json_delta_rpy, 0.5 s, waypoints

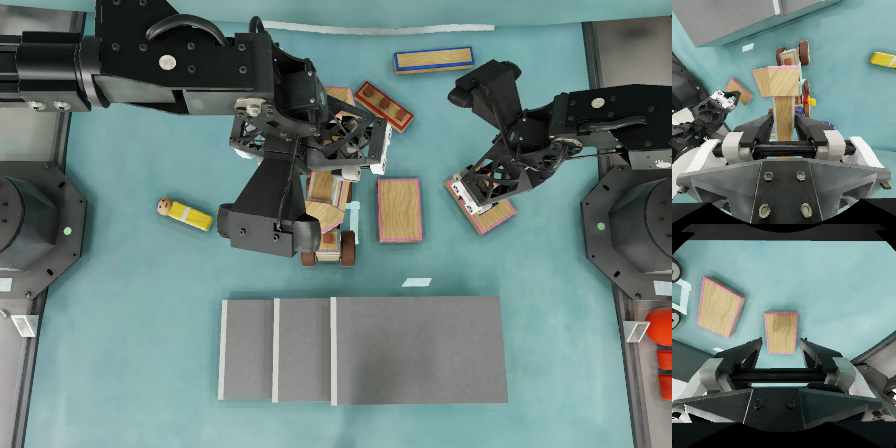R 56 -219 57, 0 3 -100, 53 -85 -3, 65. L 46 7 185, 4 -26 -96, 20 95 -25, 31. Camera -131 8 668, 21 -1 -98, 0 -100 1

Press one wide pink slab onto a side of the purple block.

{"right": {"position": {"x": 1.4, "y": -5.8, "z": -7.0}, "rotation": {"roll": -1.8, "pitch": 0.3, "yaw": -0.1}, "grip": 1.00}, "left": {"position": {"x": -39.6, "y": 32.2, "z": 7.6}, "rotation": {"roll": 18.2, "pitch": 5.9, "yaw": 13.6}, "grip": 0.00}}
